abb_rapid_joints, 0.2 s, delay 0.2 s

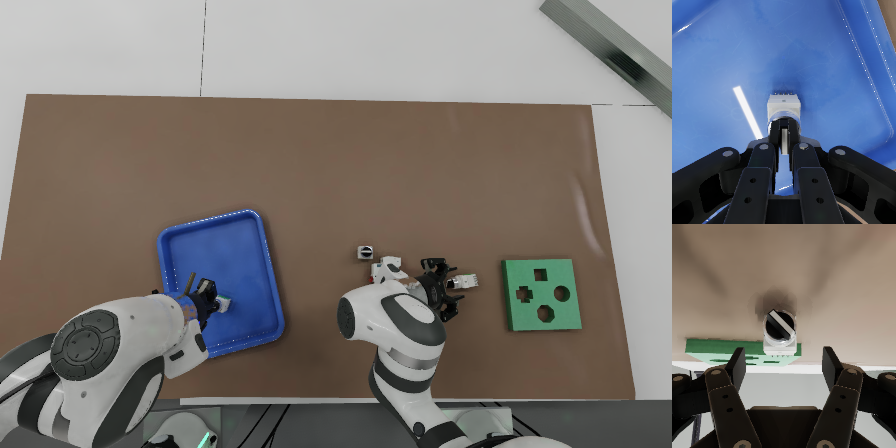R joints 43 12 -5 -130 -47 102 -34, 428 -298 50, 15 -81 -56, 98 19 -1, 64. L joints -19 -21 -5 -151 -2 131 88, 376 272 76, -1 0 -100, -96 29 1, 10. Camera 461 8 751, 15 -2 -99, 0 -100 2
T_ROB_R: MoveAbsJ [42.7,11.7,-5.0,-130.5,-47.5,102.0,-34.3], vmax, fine, tool0;
T_ROB_R: g_MoveTo 64.1;
T_ROB_L: MoveAbsJ [-18.6,-20.7,-5.3,-151.2,-1.8,130.9,87.8], vmax, fine, tool0;
T_ROB_L: g_MoveTo 9.7;

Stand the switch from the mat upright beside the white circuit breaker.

T_ROB_R: MoveAbsJ [40.5,12.1,-7.5,-134.7,-51.2,108.2,-32.4], vmax, fine, tool0;
T_ROB_R: g_MoveTo 63.9;
T_ROB_L: MoveAbsJ [-18.8,-20.4,-5.4,-152.2,-2.1,131.0,87.8], vmax, fine, tool0;
